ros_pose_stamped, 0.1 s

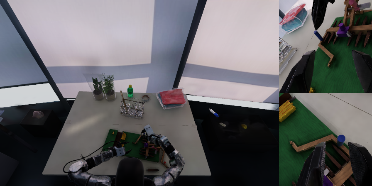R 368 -80 108, 56 44 -70, 58 -81 -5, 30. L 265 33 126, 47 -84 -26, -82 -31 -48, 51. Camera -104 -17 1073, 69 -1 -73, 2 -100 3
right_pose: {position: {x: 0.3675, y: -0.0803, z: 0.1076}, orientation: {x: -0.881, y: -0.272, z: -0.362, w: 0.138}}
right_gripper: {position: 0.0296}
left_pose: {position: {x: 0.2648, y: 0.0328, z: 0.1256}, orientation: {x: 0.558, y: -0.564, z: 0.587, w: 0.161}}
left_gripper: {position: 0.0505}

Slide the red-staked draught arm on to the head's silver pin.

right_pose: {position: {x: 0.3709, y: -0.0873, z: 0.1122}, orientation: {x: -0.879, y: -0.273, z: -0.370, w: 0.124}}
right_gripper: {position: 0.0309}
left_pose: {position: {x: 0.2647, y: 0.0327, z: 0.1257}, orientation: {x: 0.558, y: -0.564, z: 0.587, w: 0.161}}
left_gripper: {position: 0.0513}
